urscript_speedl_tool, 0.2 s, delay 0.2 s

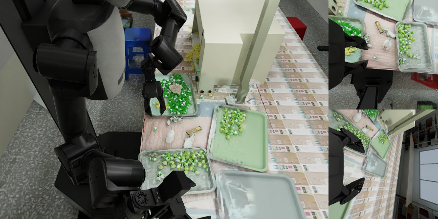R 118 679 243, 76 58 28, 34 1 -94, 92. L -36 825 701, 10 97 -22, -99 9 -8, 39. Camera 913, 0 75 66, 100 0 0

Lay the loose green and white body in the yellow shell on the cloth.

halt
